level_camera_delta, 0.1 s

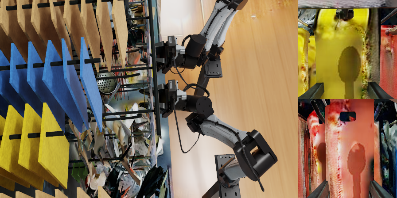R -14 1125 645, -93 -37 -5, -5 0 100, 43. L -17 1101 470, -93 -36 -3, -4 1 100, 43. Camera 1895, 0 92 39, 100 0 0

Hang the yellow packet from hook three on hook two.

R496490471501500500457 L512507472501498501457
